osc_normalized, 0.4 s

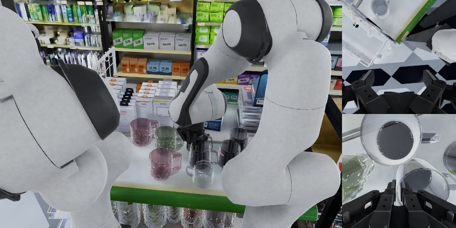R 395 -24 74, 2 4 -100, -30 -95 -4, 7. L 179 449 405, 2 -4 -100, -76 -65 1, 85. Camera -472 -45 838, 81 10 -58, 12 -99 0

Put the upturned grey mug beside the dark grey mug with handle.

[0.000, 0.002, 0.179, 0.001, 0.007, -0.002, 0.99, 0.207, -0.219, -0.035, -0.231, -0.032, 0.065, -0.86]
